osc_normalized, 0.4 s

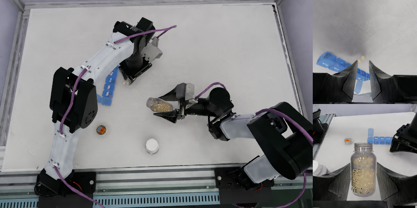R 237 -13 103, 12 99 -1, 99 -12 -1, 48. L 373 90 28, 0 1 -100, -77 -64 0, 24. Camera 30 1 795, 30 -1 -95, -3 -100 0

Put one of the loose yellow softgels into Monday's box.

[0.000, 0.000, 0.000, 0.000, 0.000, 0.000, 0.31, -0.008, 0.013, -0.074, 0.000, 0.000, 0.000, 0.49]
